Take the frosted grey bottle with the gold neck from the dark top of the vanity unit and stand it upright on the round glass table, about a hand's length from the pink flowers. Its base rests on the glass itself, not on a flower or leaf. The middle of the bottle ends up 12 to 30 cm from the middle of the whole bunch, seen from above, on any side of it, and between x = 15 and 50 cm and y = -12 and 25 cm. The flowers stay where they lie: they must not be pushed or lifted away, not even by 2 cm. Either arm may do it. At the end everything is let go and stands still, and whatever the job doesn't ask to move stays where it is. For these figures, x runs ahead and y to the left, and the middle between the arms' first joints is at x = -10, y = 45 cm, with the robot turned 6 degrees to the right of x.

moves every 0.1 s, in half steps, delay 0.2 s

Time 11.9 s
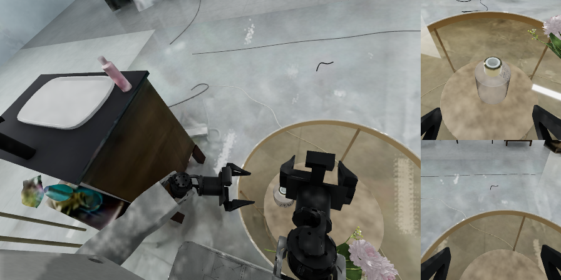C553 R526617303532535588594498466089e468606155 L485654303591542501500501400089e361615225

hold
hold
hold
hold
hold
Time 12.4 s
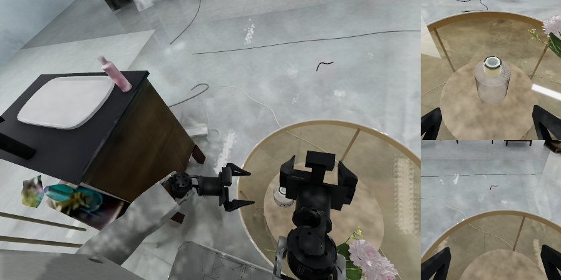C553 R526617303532535588594498466089e468606155 L485654303591542500500501400089e361615225

hold
hold
hold
hold
hold
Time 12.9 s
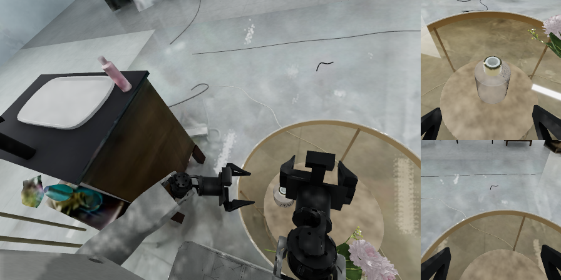C553 R526617303532535588594498466089e468606155 L485654303591542500500501400089e361615225

done
